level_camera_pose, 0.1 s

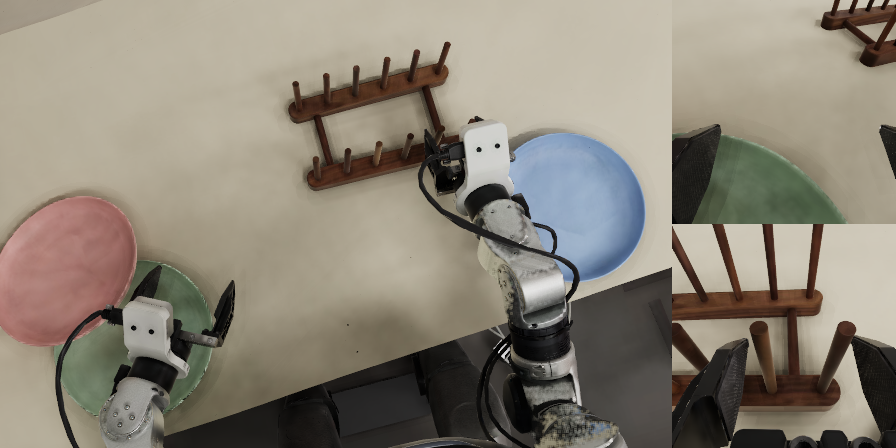R 141 767 274, -21 43 88, 97 1 23, 59. L -166 780 94, 26 38 89, 97 -15 -22, 84. Camera 836, 0 98 21, 100 0 0
R535692318479543588597501523059 L459695274526538589597485478084

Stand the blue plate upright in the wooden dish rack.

R534692318478543587597500524059
